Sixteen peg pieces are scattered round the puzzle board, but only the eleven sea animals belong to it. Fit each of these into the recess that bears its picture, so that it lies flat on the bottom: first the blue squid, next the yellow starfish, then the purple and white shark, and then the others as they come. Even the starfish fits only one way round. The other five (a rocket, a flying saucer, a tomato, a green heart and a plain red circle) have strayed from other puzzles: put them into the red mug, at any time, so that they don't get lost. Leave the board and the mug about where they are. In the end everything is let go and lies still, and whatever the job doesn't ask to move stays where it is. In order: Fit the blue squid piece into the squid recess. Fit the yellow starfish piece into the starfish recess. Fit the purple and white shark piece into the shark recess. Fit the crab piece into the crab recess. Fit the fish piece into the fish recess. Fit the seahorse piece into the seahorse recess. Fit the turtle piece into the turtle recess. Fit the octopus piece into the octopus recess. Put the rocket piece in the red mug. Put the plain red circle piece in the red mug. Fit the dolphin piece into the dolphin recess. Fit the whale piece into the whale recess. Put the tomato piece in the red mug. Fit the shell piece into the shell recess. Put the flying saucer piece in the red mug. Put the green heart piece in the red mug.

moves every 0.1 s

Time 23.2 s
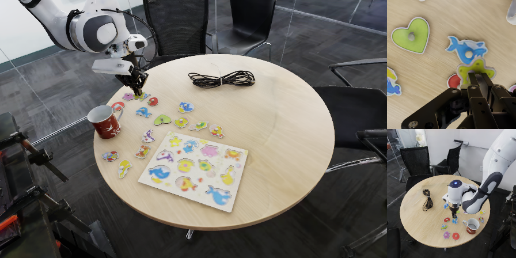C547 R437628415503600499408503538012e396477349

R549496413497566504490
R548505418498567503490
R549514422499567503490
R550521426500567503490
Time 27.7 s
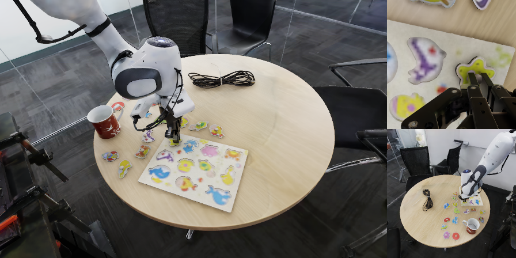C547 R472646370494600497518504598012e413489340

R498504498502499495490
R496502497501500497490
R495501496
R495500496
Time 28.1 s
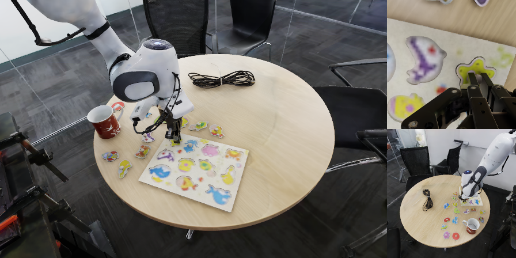C547 R472647371497600499518501598012e414489340

R495500496
R495500496
R495500496
R495500496
R495500496
R495500496
R495500496
R495500496
R495500496
R495500496
R494500496500500499518
R493500495500500499518
R493496495500500499518
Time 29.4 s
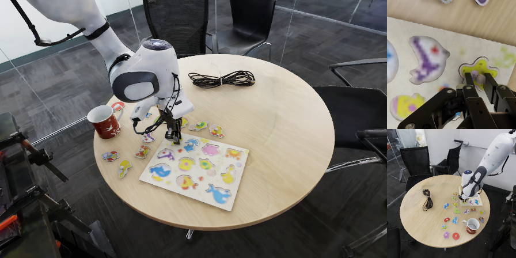C547 R473647370498600499518501598025e414489340

R492492495500500500509
R492483497
R492475497
R492467497
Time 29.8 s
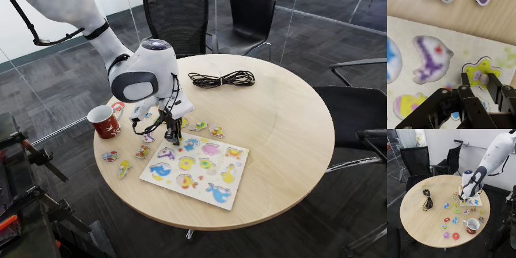C547 R473646370498600499518501598030e413488340

R492461497
R491465496499499501500
R489472495499497501500
R483479495498485501500
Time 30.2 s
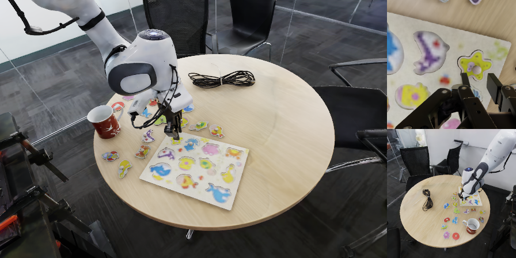C547 R473640371499600501516500599030e413484339

R477484496498473501500
R470486500498457501500
R466486503499445500500
R465486504500436500500
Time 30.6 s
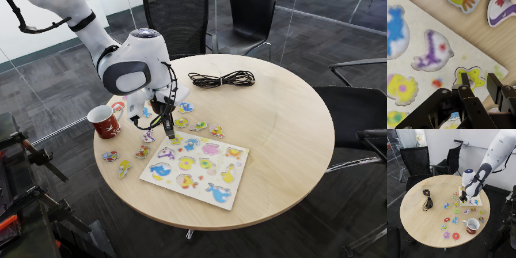C547 R467641373499600499472501596030e412482338

R464485503500432500500
R465484502500431500500
R465484502500430500500
R465486502501430500500
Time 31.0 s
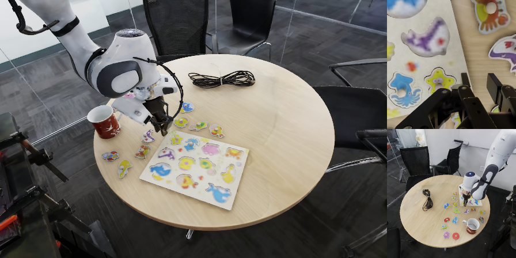C547 R458641376500600499416501555030e414480335

R464488503501429500500
R465493502501429500500
R465496502500429500500
R468498502500435500500
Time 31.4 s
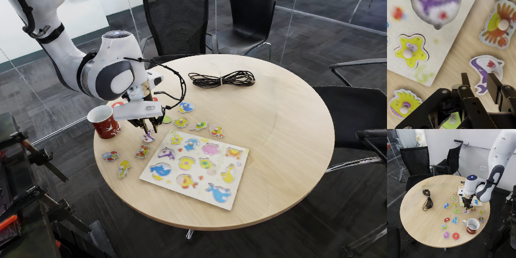C547 R448642379500600499401500485030e416480333

R471500502500441500500
R479500501500458500500
R485500499500472500500
R491499497500484500500
